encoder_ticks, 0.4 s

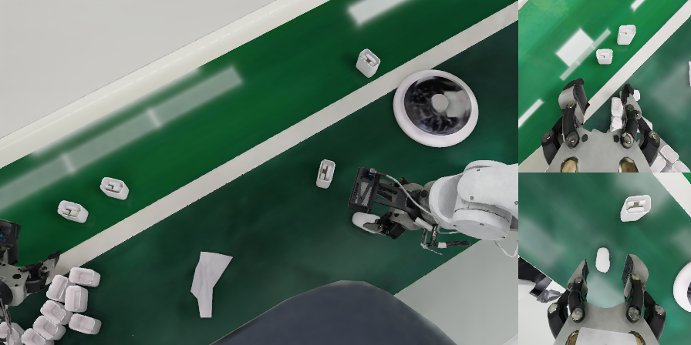R joints -92 9 50 -120 -25 -1 12, 284 -327 69, 40 35 -85, 66 -75 0, 63. L joints 33 -35 -17 -85 27 -15 -24, 515 224 111, 50 -50 -71, -71 -71 0, 61. Camera 176 -19 1035, 27 -16 -95, -51 -86 0
999,2151,2615,680,1760,2037,2182,63,2427,1655,1856,1075,2351,1880,1778,61

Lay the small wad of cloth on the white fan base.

994,2162,2604,657,1764,2062,2195,64,2427,1655,1856,1075,2351,1880,1778,62
